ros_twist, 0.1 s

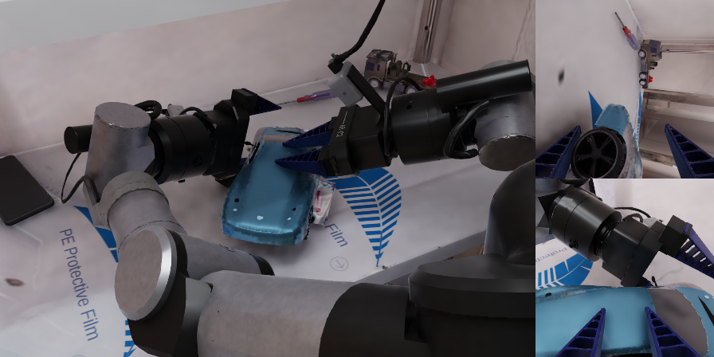R 443 59 104, 70 63 -33, 67 -74 0, 40. L 551 19 60, 24 -92 -31, 8 -30 95, 86. Camera -61 405 553, 66 -41 -63, -53 -85 0

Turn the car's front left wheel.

right_twist: {linear: {x: 0.000, y: 0.000, z: 0.000}, angular: {x: 0.00, y: 0.00, z: 0.00}}
right_gripper: {position: 0.040}
left_twist: {linear: {x: -0.083, y: 0.104, z: 0.054}, angular: {x: 0.00, y: 0.00, z: 0.00}}
left_gripper: {position: 0.085}
